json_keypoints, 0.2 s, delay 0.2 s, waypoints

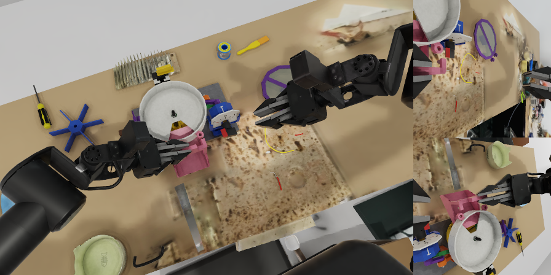R 356 -171 281, 24 68 -69, 95 -31 2, 17. L 383 9 193, -3 -87 -50, -100 4 0, 10. Camera 167 39 822, 33 -14 -93, -38 -92 0
{"right": {"points": [327.4, -252.7, 364.0, 338.4, -165.3, 280.4, 373.5, -176.9, 281.1]}, "left": {"points": [387.1, 113.5, 252.4, 367.9, 10.1, 192.7, 398.0, 8.8, 192.8]}}

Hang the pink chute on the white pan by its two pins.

{"right": {"points": [327.0, -252.5, 365.0, 337.9, -165.1, 281.2, 374.5, -177.5, 282.0]}, "left": {"points": [392.1, 112.9, 255.1, 378.1, 9.6, 194.8, 398.1, 8.8, 194.8]}}
